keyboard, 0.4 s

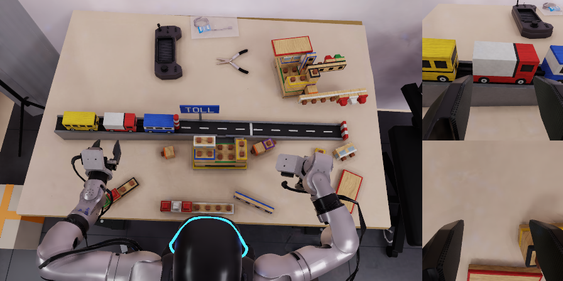R 267 911 213, -2 100 2, 30 -2 95, 55. L -298 841 299, 3 26 97, 100 0 -3, 51. Camera 985, 0 94 34, 100 0 0

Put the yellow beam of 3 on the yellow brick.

R> d25 r3 w15 k4 q2 l12
